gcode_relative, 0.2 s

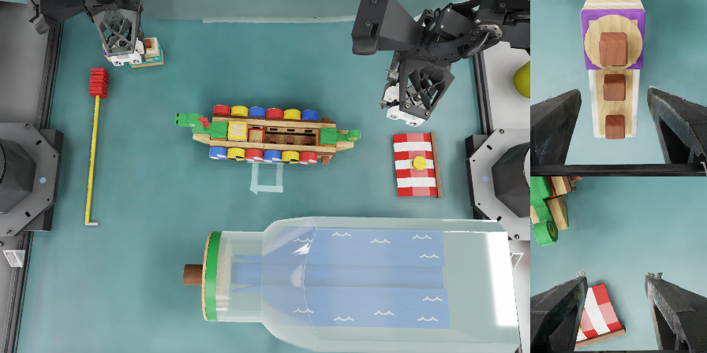R 127 -197 140, 8 16 -98, 96 -28 3, 40. L 253 239 52, 0 0 -100, 99 14 0, 46. Camera -126 4 667, 21 -1 -98, 1 -100 1

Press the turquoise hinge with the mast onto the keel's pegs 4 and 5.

T1 G91 G1 X0.0 Y0.0 Z0.0 A0.0 B0.0 C0.0 S40.3
T2 G91 G1 X0.7 Y0.0 Z-1.4 A0.0 B0.0 C0.0 S46.0
